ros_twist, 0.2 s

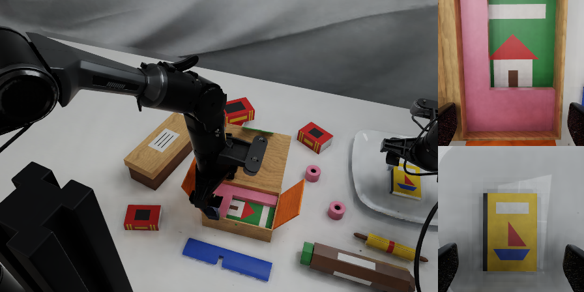R 473 -295 66, 34 0 -94, 0 -100 0, 86. L 300 47 57, 0 -16 -99, -100 -3 1, 90. Camera -100 -86 616, 66 23 -72, 32 -95 0

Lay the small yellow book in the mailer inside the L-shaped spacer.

right_twist: {linear: {x: 0.000, y: 0.000, z: 0.000}, angular: {x: 0.00, y: 0.00, z: 0.00}}
right_gripper: {position: 0.086}
left_twist: {linear: {x: -0.002, y: 0.003, z: 0.015}, angular: {x: -0.01, y: -0.01, z: 0.01}}
left_gripper: {position: 0.091}
